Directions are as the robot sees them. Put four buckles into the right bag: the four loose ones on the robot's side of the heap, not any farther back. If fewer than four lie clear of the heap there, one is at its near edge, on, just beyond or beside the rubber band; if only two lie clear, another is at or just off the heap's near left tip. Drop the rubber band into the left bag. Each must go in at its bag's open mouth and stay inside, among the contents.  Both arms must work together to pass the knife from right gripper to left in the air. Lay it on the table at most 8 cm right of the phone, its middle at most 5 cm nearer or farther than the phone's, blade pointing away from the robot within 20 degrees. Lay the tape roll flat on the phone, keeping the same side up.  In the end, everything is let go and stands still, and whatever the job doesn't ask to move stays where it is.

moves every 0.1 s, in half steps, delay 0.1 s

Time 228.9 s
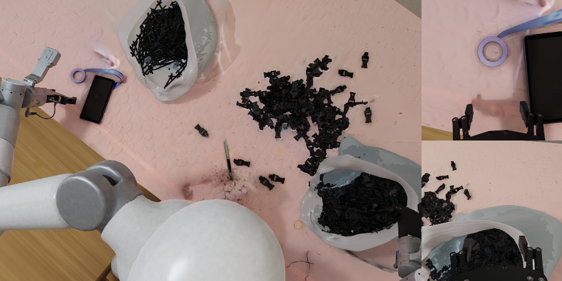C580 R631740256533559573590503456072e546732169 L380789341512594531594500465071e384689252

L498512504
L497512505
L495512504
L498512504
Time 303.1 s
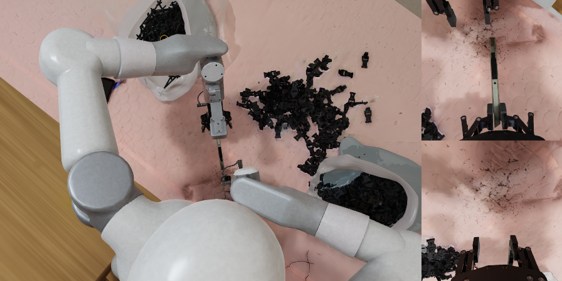C580 R524768272497599515401499488067e593678224 L499774310504587451400500493011e431675324

R576472470487520497507 L386502546517530502490
R578474463486520499500 L381502540516534500490
R579474464486522499500e531442459 L379502539514534499490e436470478
R570478469487520497500e525440467 L381502537513534500490
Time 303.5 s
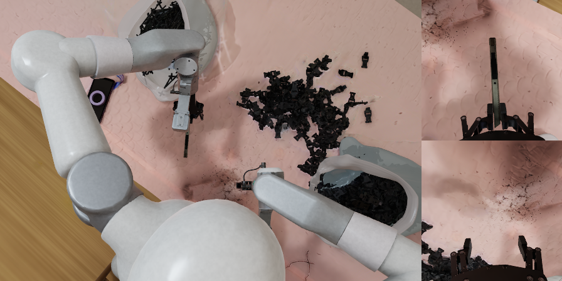C580 R537764264499600505400499501070e599671218 L478775318494592461401500515011e421671320

R566478477490516498500 L381500537512536498490
R545484482493510501500 L382502536509538498490
R530490486494508499500 L380502536506538498490
R512496493e500470503 L387514532506538498490
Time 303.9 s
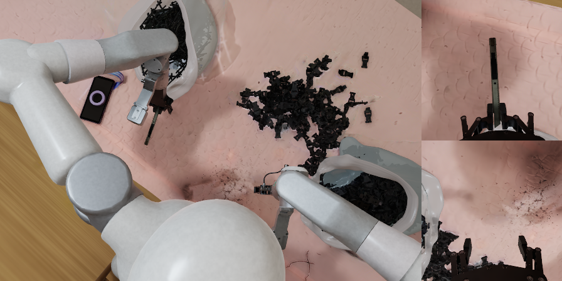C580 R547761260499600499401500510070e602663213 L451776327485595472412500547011e409668314

R506498498e496468508 L393524530506538498490
R503498503 L417538518502530499490
L435548512500520500490
L461554503500512500490
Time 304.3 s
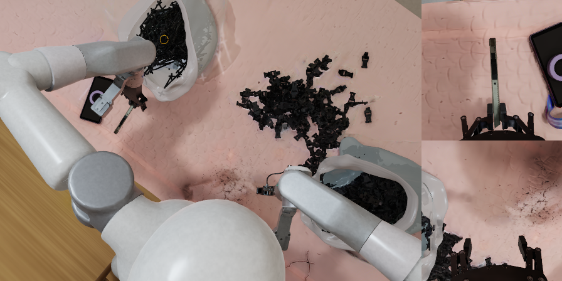C580 R548761260500600499401500510070e602660213 L437782331482596478423500563011e405668311

Re497482505 L479556496
Re495480507 L488552492
L488546492
L491534495
